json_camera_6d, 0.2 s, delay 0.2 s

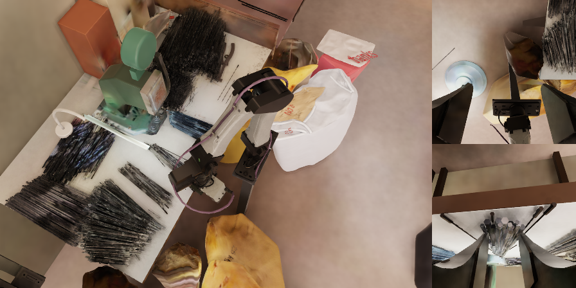R -101 93 1187, -21 28 94, -59 73 -35, 37. L -406 325 731, -42 19 89, 45 -80 39, 87. Camera 1121, 0 -43 -90
{"right": {"position": [-0.101, 0.093, 1.187], "rotation": [0.782, 0.623, -0.011, -0.586, 0.730, -0.352], "gripper": 0.037}, "left": {"position": [-0.406, 0.325, 0.731], "rotation": [-0.785, -0.565, -0.255, 0.453, -0.803, 0.388], "gripper": 0.087}}

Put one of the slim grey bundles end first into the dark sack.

{"right": {"position": [-0.088, 0.070, 1.162], "rotation": [0.707, 0.707, -0.006, -0.675, 0.672, -0.303], "gripper": 0.000}, "left": {"position": [-0.406, 0.325, 0.731], "rotation": [-0.785, -0.565, -0.255, 0.453, -0.803, 0.387], "gripper": 0.087}}
